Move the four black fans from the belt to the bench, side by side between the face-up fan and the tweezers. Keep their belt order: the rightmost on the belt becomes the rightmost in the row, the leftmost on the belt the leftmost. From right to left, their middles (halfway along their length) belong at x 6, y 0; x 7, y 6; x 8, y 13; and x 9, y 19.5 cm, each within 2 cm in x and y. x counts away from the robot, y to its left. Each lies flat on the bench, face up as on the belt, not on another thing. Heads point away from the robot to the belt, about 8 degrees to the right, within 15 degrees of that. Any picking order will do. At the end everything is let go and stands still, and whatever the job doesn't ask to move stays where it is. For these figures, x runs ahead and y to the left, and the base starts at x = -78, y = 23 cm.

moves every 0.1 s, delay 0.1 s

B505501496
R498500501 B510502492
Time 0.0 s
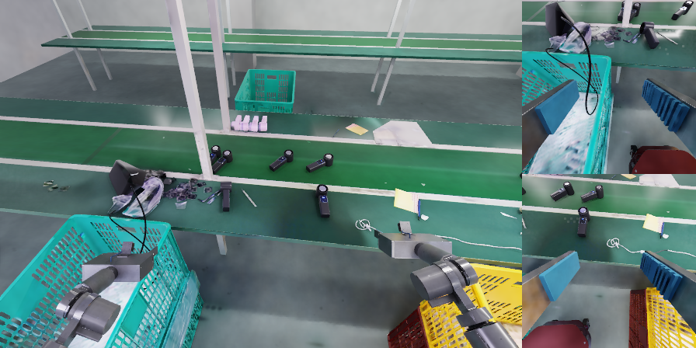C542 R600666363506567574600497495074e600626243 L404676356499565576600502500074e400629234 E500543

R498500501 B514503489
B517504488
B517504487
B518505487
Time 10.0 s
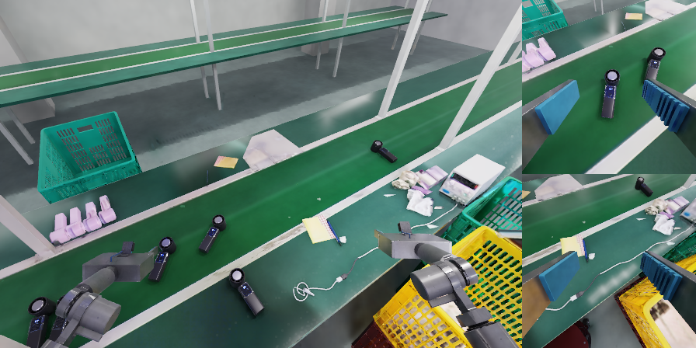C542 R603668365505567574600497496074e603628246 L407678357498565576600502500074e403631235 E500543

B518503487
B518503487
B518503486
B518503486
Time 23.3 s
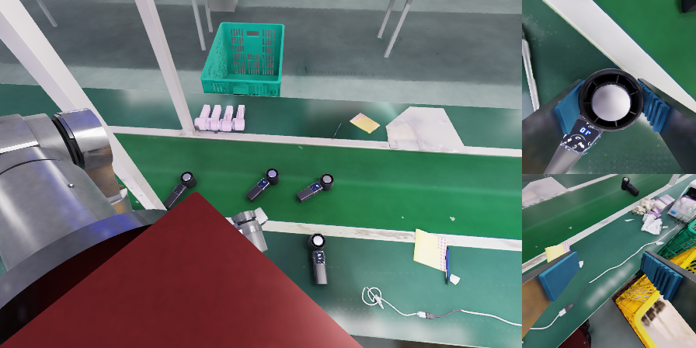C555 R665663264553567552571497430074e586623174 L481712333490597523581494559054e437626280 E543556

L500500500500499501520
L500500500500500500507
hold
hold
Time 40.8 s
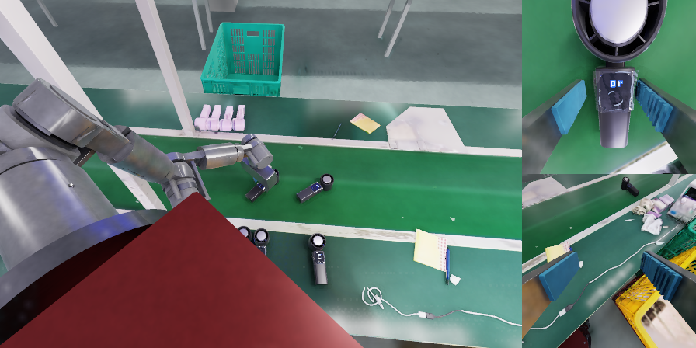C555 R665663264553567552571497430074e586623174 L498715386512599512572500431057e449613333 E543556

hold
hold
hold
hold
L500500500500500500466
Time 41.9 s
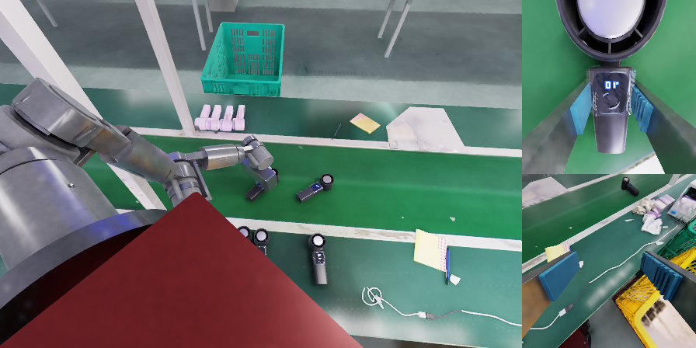C555 R665663264553567552571497430074e586623174 L499715385512598512572500430037e449613333 E543556

L499471500
L499460500
L499458500
L499458500
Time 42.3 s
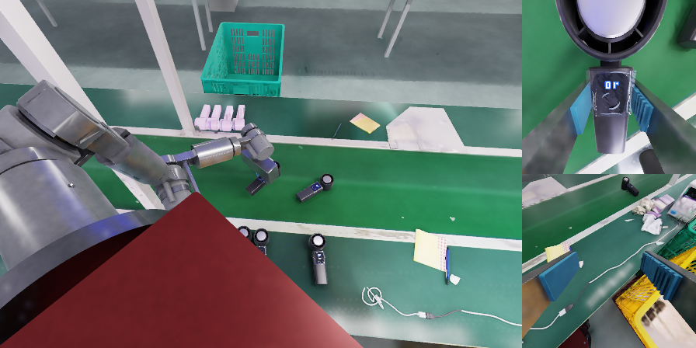C555 R665663264553567552571497430074e586623174 L499701385513598512571500430037e444614332 E543556

L499458500
L499457500
L500476500
L500495501
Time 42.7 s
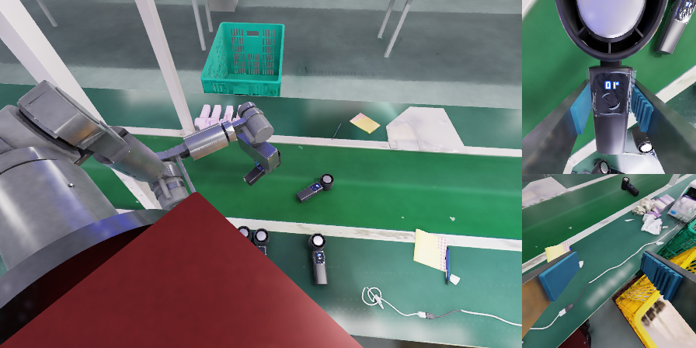C555 R665663264553567552571497430074e586623174 L499684385513598513571500430037e441613334 E543556

hold
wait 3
L501501499e501500500
L501503494500498501490e501501498
L501506488499496502490e502502496
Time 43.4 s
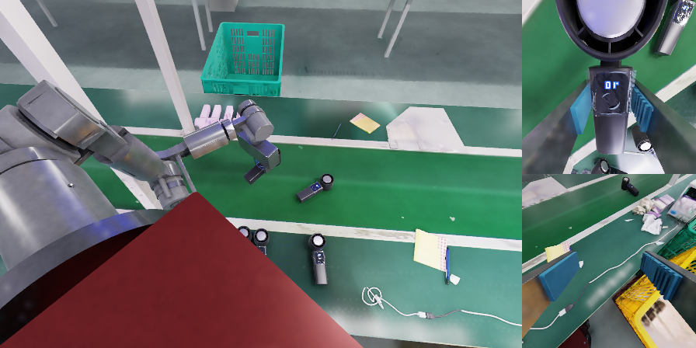C555 R665663264553567552571497430074e586623174 L499683385512598513572500431037e441613334 E543556

L502509483498496502490e503503495
L504511479499494503490e504504493
L504512474499493504490e504505491
L505513470499492503490e504506490
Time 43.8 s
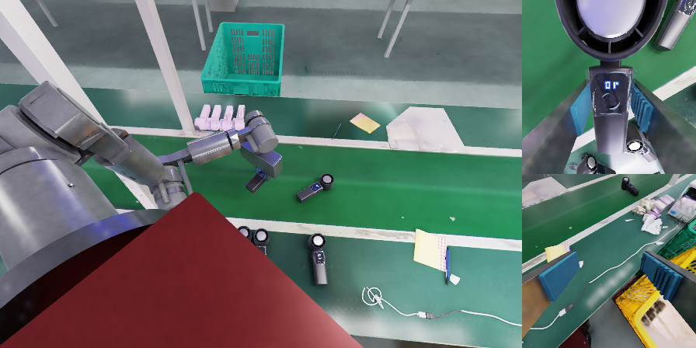C555 R665663264553567552571497430074e586623174 L500687377507599512578502438037e442615331 E543556

L505513468499491503490e504507488
L506513464499491503490e505507487
L507512462500490503490e505507487
L507511461501490502490e505507486
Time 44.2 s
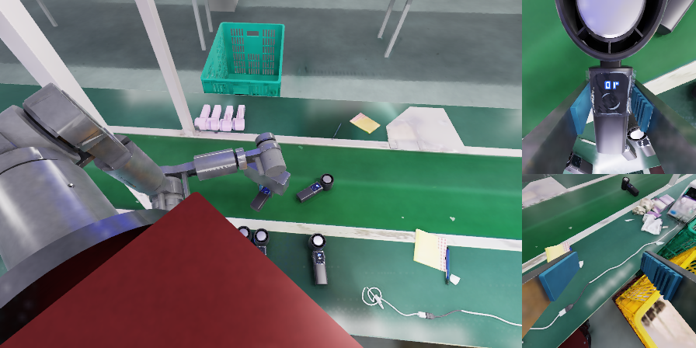C555 R665663264553567552571497430074e586623174 L502693363501599511587505450037e444618326 E543556

L508509461501490501490e505507485
L508508460501489501490e506506484
L509506460502489500490e506506484
L509504461502490499490e505505484
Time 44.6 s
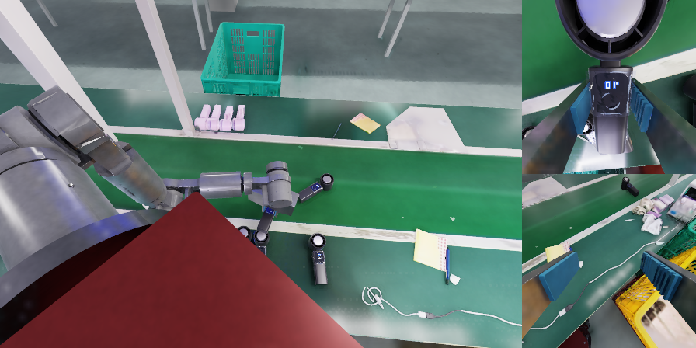C555 R665663264553567552571497430074e586623174 L506697346497599513594507467037e446621320 E543556

L509503462502490499490e505505485
L509501464502490498490e505504485
L509499466502491497490e504504486
L508498469501492497490e504503487
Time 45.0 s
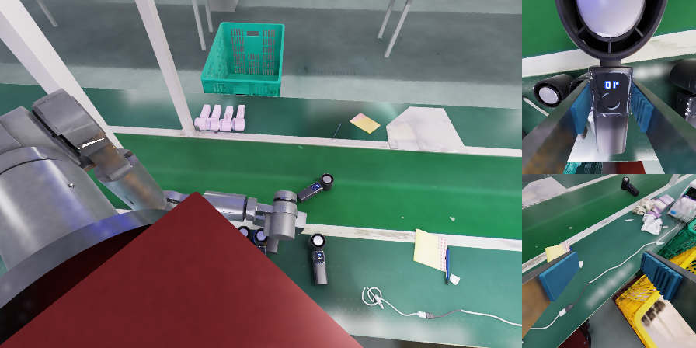C555 R665663264553567552571497430074e586623174 L510698330497599516598505483037e448623313 E543556

L508498473501493497490e504502488
L507498477501493498490e504502490
L505497481501495498490e503501492
L504498487501497498490e501501494
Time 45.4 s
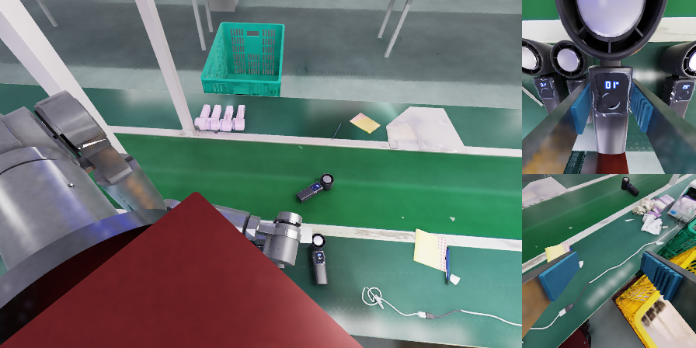C555 R665663264553567552571497430074e586623174 L513697319500599517600501494037e450624309 E543556

L502499492500498499490e500501496
L501499497e500500499
hold
hold
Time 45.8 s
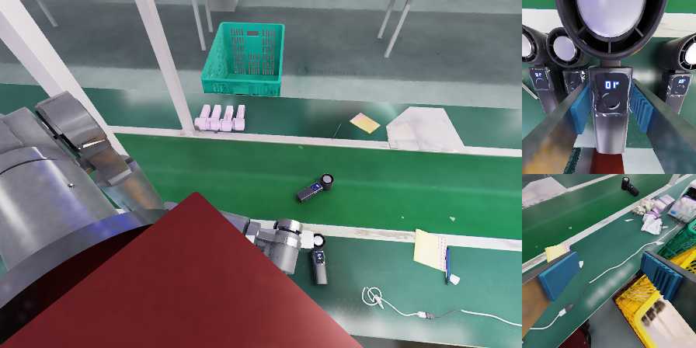C555 R665663264553567552571497430074e586623174 L514696316500598517600500497037e450624307 E543556

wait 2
L500505500e500500500
L501519500e501500498
L502532499e502500497
L500538499e503500496
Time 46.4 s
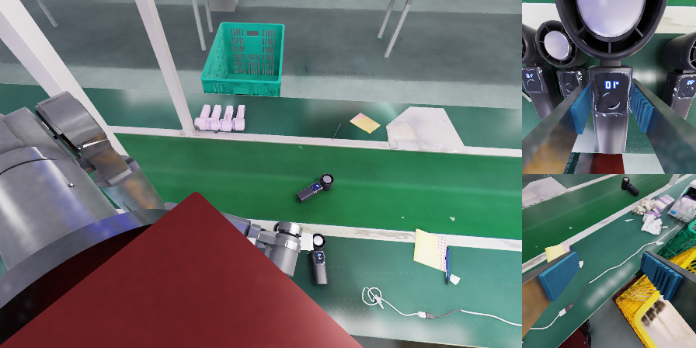C555 R665663264553567552571497430074e586623174 L514702316500598518600500497037e451624307 E543556

L498535499e502500496
L498523499e502500498
L499508499e501500499
hold
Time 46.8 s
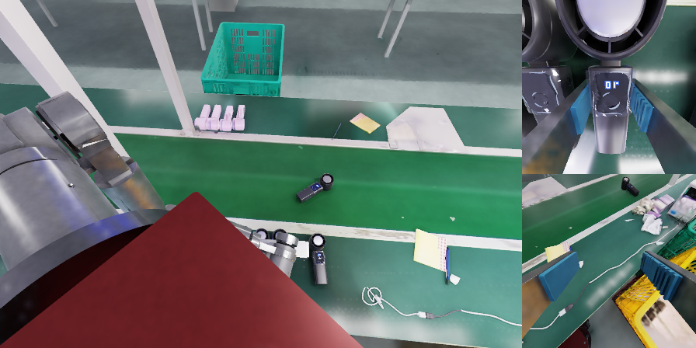C555 R665663264553567552571497430074e586623174 L513714315500598517600501497037e451624306 E543556

hold
hold
hold
L500500500500500500521
L500500500500500500521
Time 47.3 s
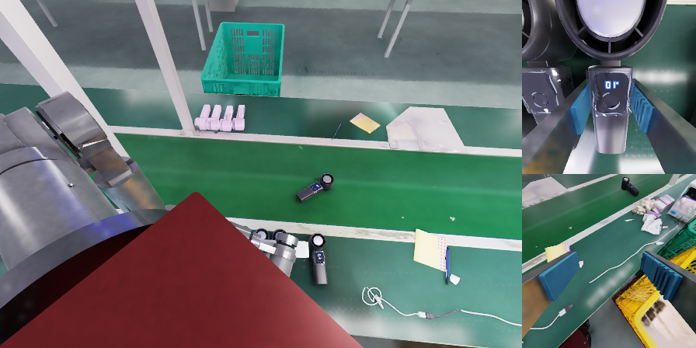C555 R665663264553567552571497430074e586623174 L513714315500598518600501497044e451624306 E543556

L500500500500500500507
hold
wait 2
L500492500
L500484500
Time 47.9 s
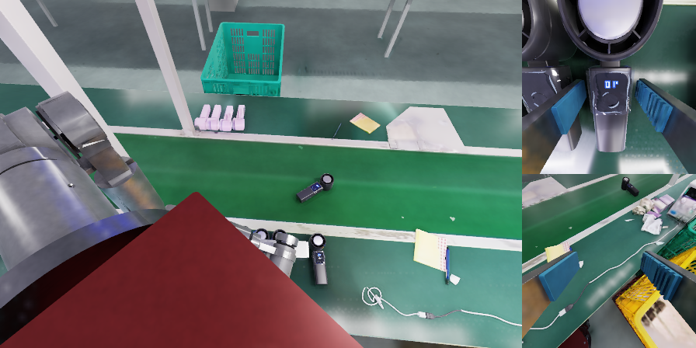C555 R665663264553567552571497430074e586623174 L514713315500598517600500497057e451624305 E543556

L500473500
L500464500e496503488
L499462500e498503485
L500461499
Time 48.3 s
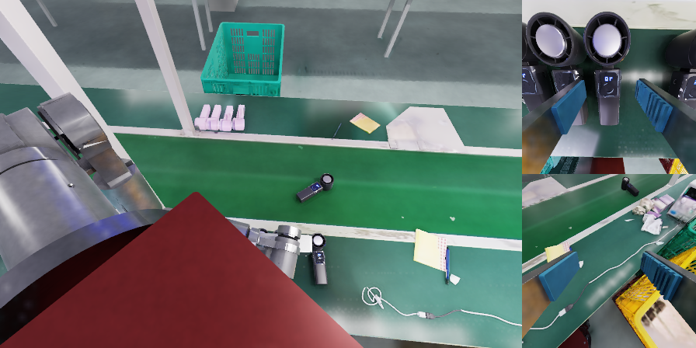C555 R665663264553567552571497430074e586623174 L514700315501598518600500497057e450625304 E543556

L500478500
L500496500
hold
hold
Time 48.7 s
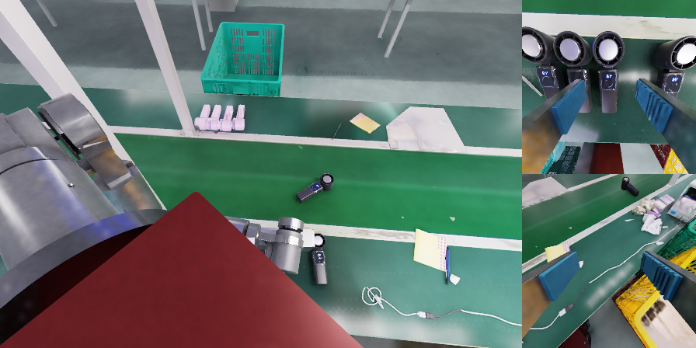C555 R665663264553567552571497430074e586623174 L514693315500598518600500498057e451625303 E543556

L501501501e500500501
L504503504500504500500e503499504
L509505509500508500500e506497508
L514507513500511501500e510496512
L517508517500514501500e513494515
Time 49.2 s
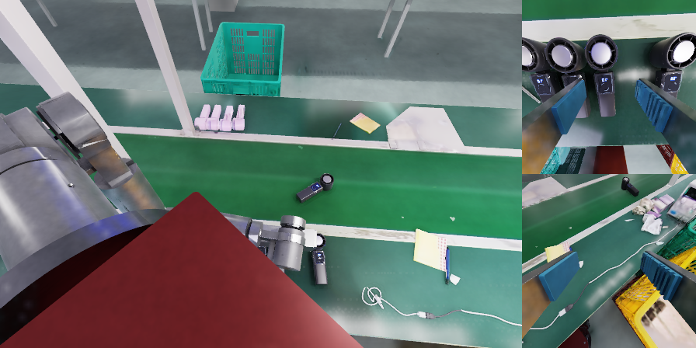C555 R665663264553567552571497430074e586623174 L517695317501598517599501488057e452624305 E543556

L520509521500516501500e513492518
L522509526500518501500e515490521
L523508531499519500500e516488522
L524506534499518499500e516486523
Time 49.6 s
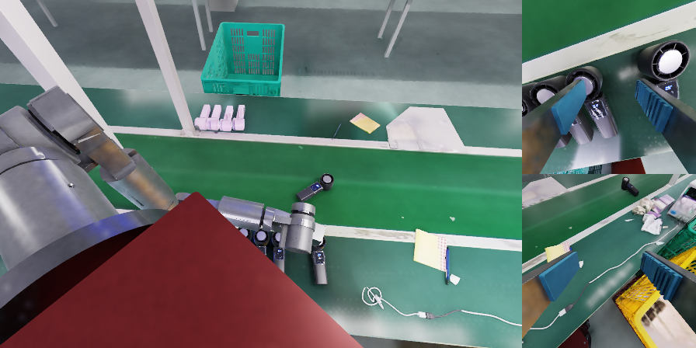C555 R665663263553567552571497430074e586623174 L525699327504599516592502462057e459620313 E543556

L525504537500518499500e517484524
L524501540501517499500e518482524
L524498542501516497500e517481523
L524494544501516496500e515480523
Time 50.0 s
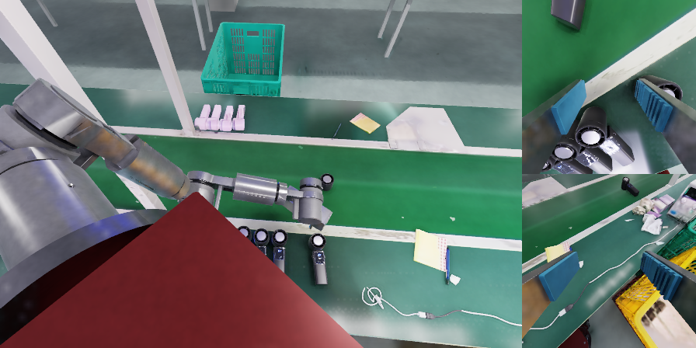C555 R665663263553567552571497430074e586623174 L535701344510599514578501437057e466613323 E543556

L522491545502514496500e516478522
L521488545503512496500e515478520
L520485544503510495500e513478518
L518483541503509495500e511479516
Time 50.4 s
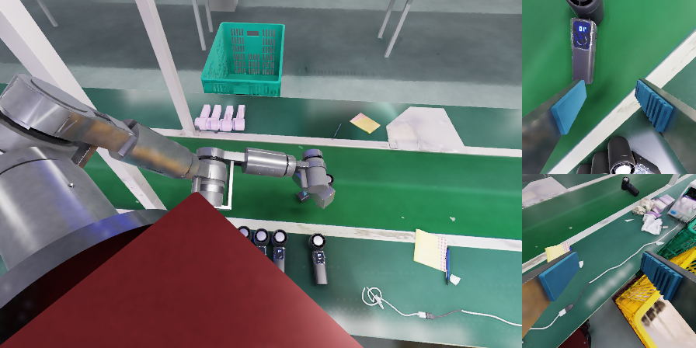C555 R665663263553567552571497430074e586623174 L544697363518597514563500422057e472604332 E543556

L515483538504508495500e509481513
L513484533504506495500e506484511
L509486527503504496500e506486509
L506489519502503497500e504490506
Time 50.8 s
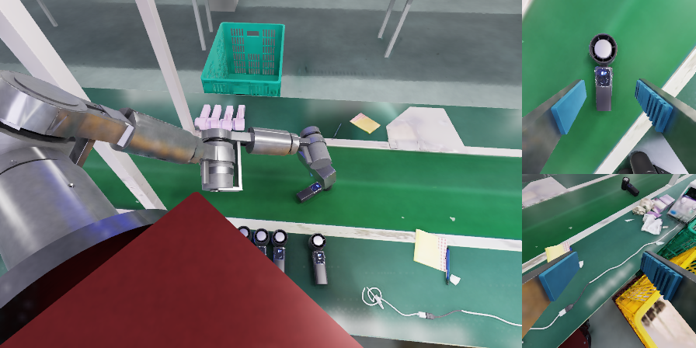C555 R665663263553567552571497430074e586623174 L550690378527595517553500415057e475596337 E543556

L503494511e503494503
L501498504e502497501
L501499501
hold
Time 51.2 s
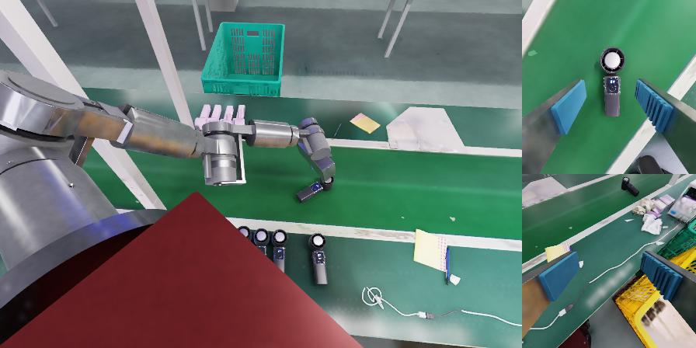C555 R665663263553567552571497430074e586623174 L551688383529594518552500414057e476594339 E543556

hold
hold
L501506499
L501512499
L501513499
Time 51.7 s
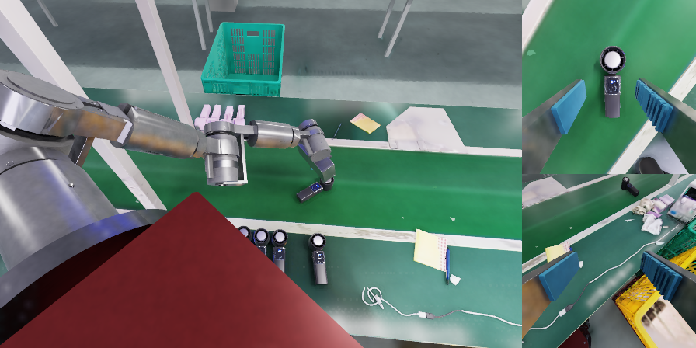C555 R665663263553567552571497430074e586623174 L551690383529594518552501414057e478593338 E543556

L502512499
L503511498e513497495
Re502507500 L501512499e509500496
L501511499
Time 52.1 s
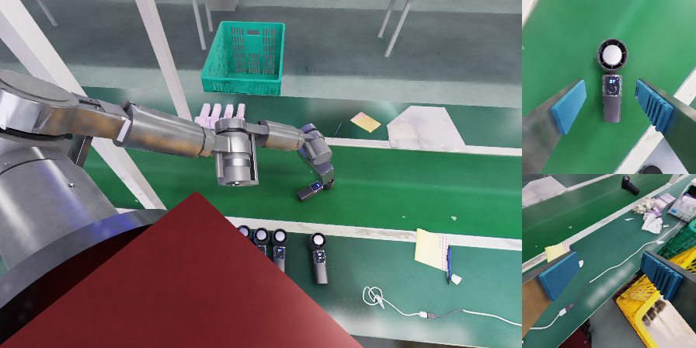C556 R664665254555567550569497428074e582627168 L553697377529594517550500413057e485593332 E543556

L501514499
R500497500 L501515499
R500497500 L501515499
R500496500 L500514500501500500500
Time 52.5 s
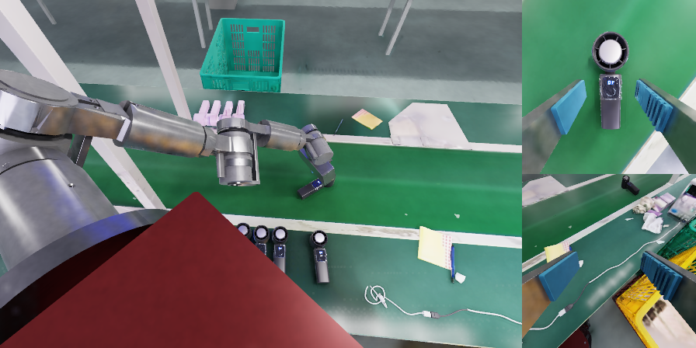C556 R665660260554567551570497429074e586626172 L552697379529594517551500414057e485591334 E543556

R500496500 L500512500
R500494500 L501511499
R499494499 L500511499
R499496500 L500509500
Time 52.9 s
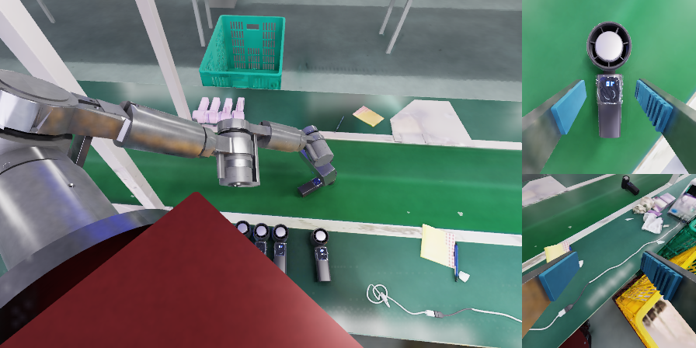C556 R669652259554567551570497429074e591621172 L558693379530594518550501414057e490588333 E543556

R500496500 L500508501
R500496500 L500508501
R500496500 L500507500
R500496500 L500506500
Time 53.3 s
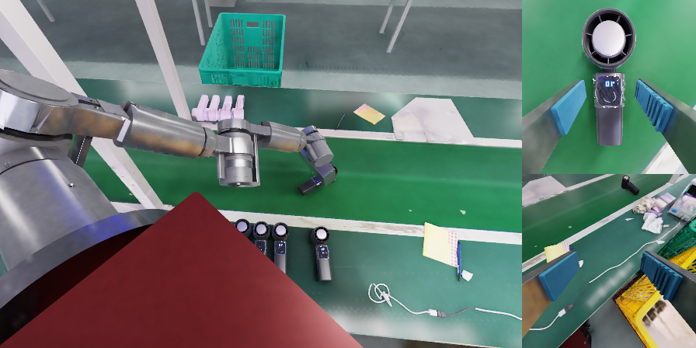C556 R664651259554567551570497429074e586624174 L552696380529594518550501414057e485590334 E543556

R500496500 L500505500
R500497499 L500506500
R499497500 L500505500
L500505500
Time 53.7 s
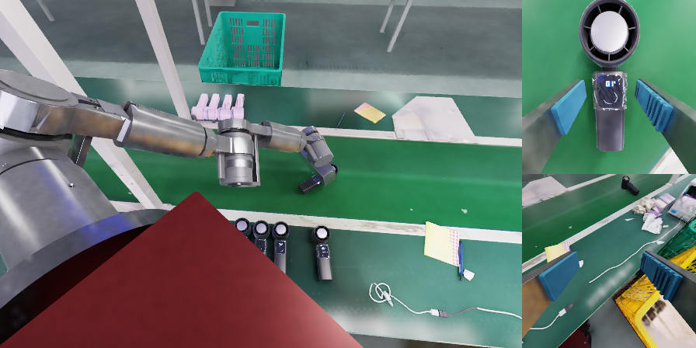C555 R663647262554567551570497429074e587621176 L551694382529594518551501414057e484588336 E543556

R500497500 L500504500
L500504500
L500503500
L500503501
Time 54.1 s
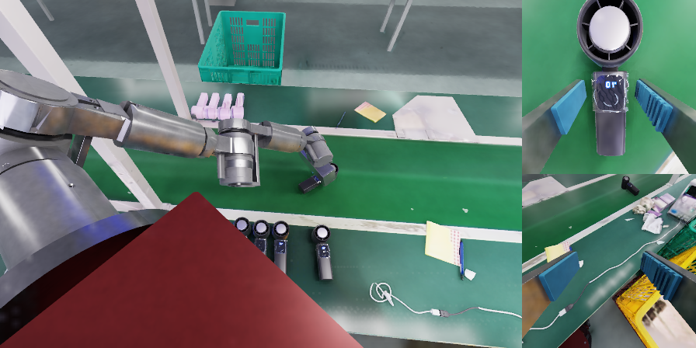C555 R663645262554567551570497429074e587621177 L552694382530594518551501414057e484588336 E543556

L500505500
L500504500
L499504500
L500504500
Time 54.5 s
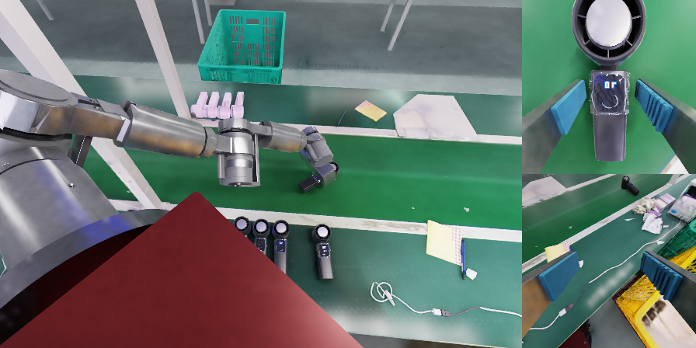C555 R659644258554567551570497429074e584621173 L548694378530594518550501414057e481588332 E543556

L500504501
L500503500
hold
hold
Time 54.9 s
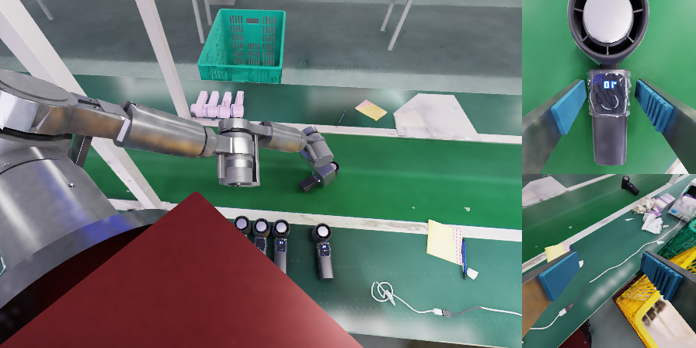C555 R659643258554567551570497429074e584621173 L548694378530594518550501414057e481588332 E543556

hold
hold
hold
hold
L500501500500500500466
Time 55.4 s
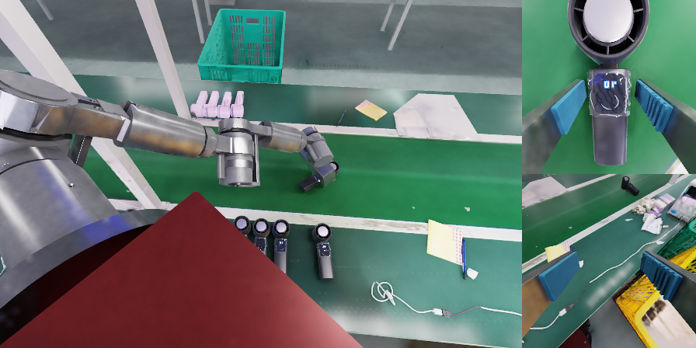C555 R659642258554567551570497429074e584621173 L548694378529594518550501414057e481588332 E543556

L500500501500500500466
L500500500500500500487
L500501500500500500487
L500500500500501500487
hold
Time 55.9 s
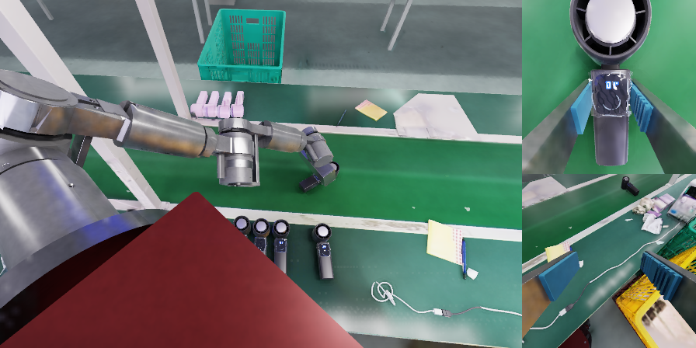C555 R659642258554567551570497429074e584621173 L548694378530594518550501413037e481588332 E543556

hold
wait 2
L501499501e498501501
L504494501499499499490e496502504
L507486502e492503507
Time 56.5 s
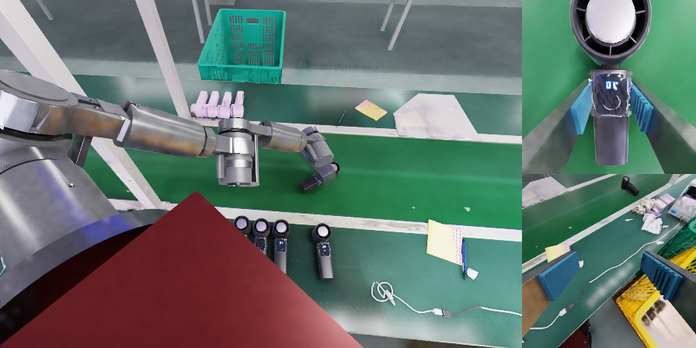C555 R659642258554567551570497429074e584621173 L548693377530594517550500413037e480588333 E543556

L508479504499500499490e487505511
L507474504e482507513
L503471503e483505514
L501467501e482503514
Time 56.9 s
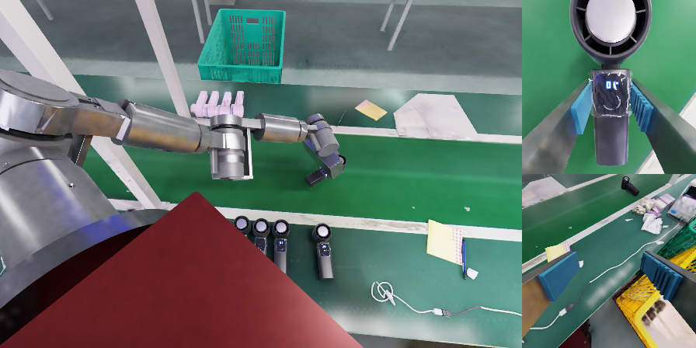C555 R659642258554567551570497429074e584621173 L552683378532594516550498414037e475589337 E543556

L496467500e482503513
L493468499e483502512
L491471499501500501490e486500511
L491475499e488499509
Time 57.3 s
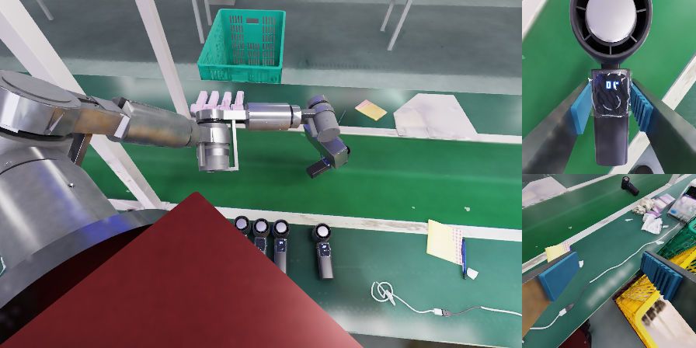C555 R659642258554567551570497429074e584621173 L551668378531594516550498414037e467590343 E543556

L492481498501500501490e491500506
L495489499e495500503
L498496500e499500501
hold
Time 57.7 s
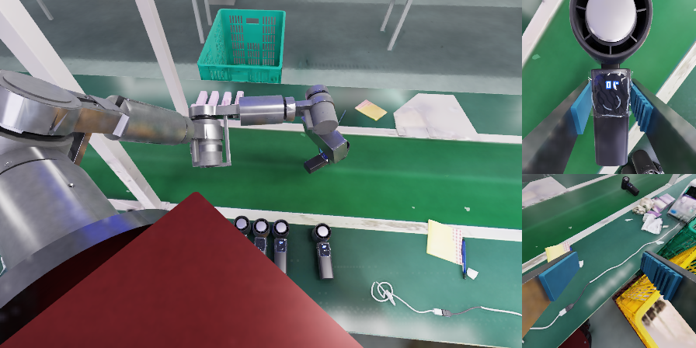C555 R659642258554567551570497429074e584621173 L548662377530594517550500414037e464590345 E543556

hold
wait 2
L499502498e501501499
L497506492500499502490e502504496
L495511484499497504490e504507493
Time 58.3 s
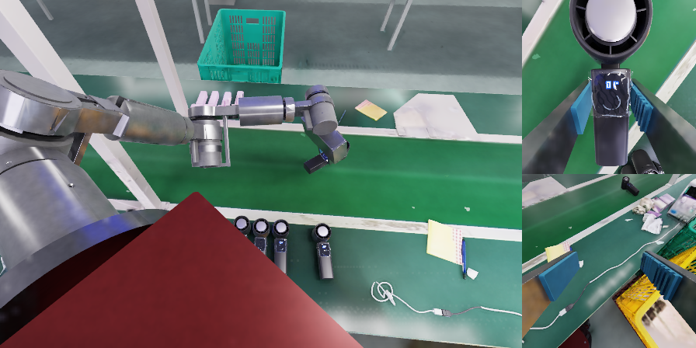C555 R659642258554567551570497429074e584621173 L547662377529594518551500414037e464591345 E543556

L493515477499495504490e504510490
L491518471499493505490e503514487
L488519466499491506490e505516483
L488518462499490506490e504518481
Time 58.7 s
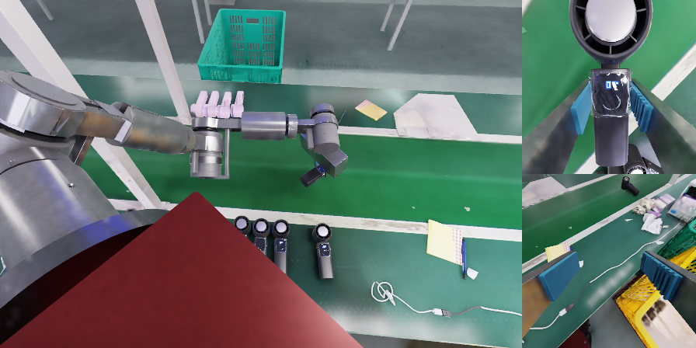C555 R659642258554567551570497429074e584621173 L544669366521596519559503420037e465596340 E543556

L487517460500489505490e503519479
L486514458501488504490e502520476
L486511457502486503490e502520474
L487507457502485502490e502518473
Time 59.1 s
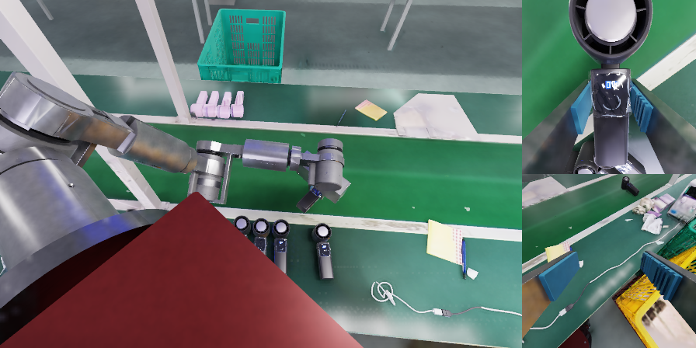C555 R659642258554567551570497429074e584621173 L538675349510597522574508433037e466604330 E543556

L487504458503484501490e501517472
L487500460503483499490e500517471
L488496461503483497490e499515471
L488494464503483497490e499513472
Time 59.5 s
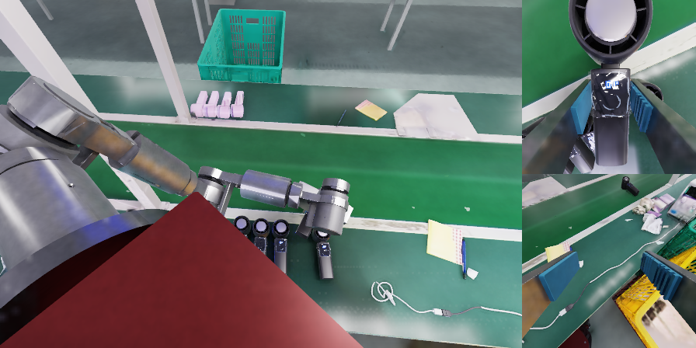C555 R659642258554567551570497429074e584621173 L532676331504596528589510455037e467611318 E543556

L489492468502483496490e499511473
L490491471502484496490e499509475
L491491475502485496490e499507478
L492491479501487496490e499506481
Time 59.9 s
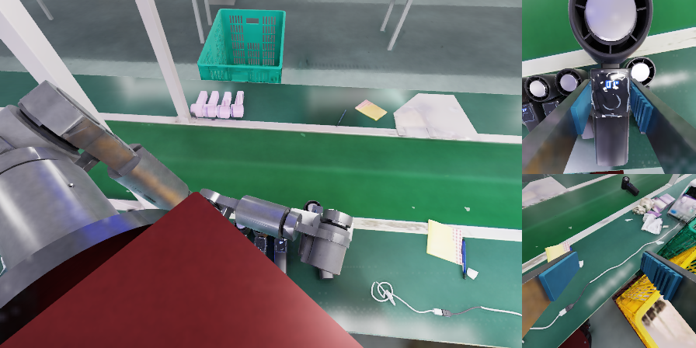C555 R659642258554567551570497429074e584621173 L527672318502594533598505480037e466615307 E543556

L493492484501489497490e499504485
L495494489501492497490e499503489
L497497493500496498490e499502494
L499500497e500501498
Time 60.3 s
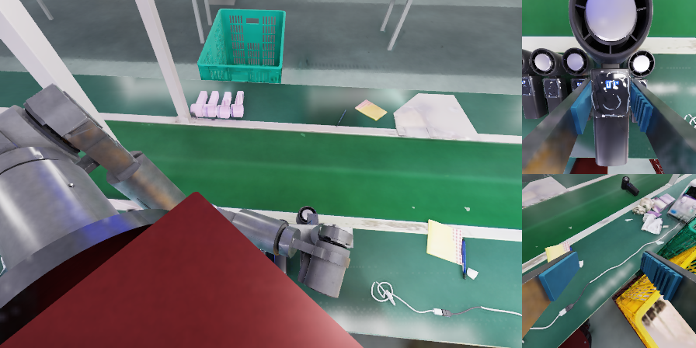C555 R659642258554567551570497429074e584621173 L525669312502594534600500494037e466617301 E543556

hold
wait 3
L501507500e499501499
L502524501e496503499
L502542501501499500490e493504499
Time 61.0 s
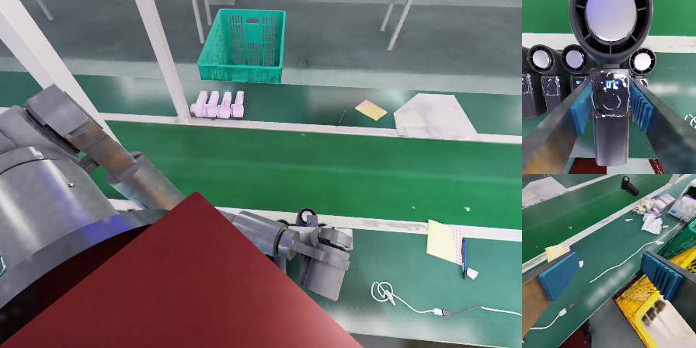C555 R659642258554567551570497429074e584621173 L525671311502594534600500495037e465617301 E543556

L499551500e492505498
L496548499e491505498
L496532499e494503499
L498512500e497502500
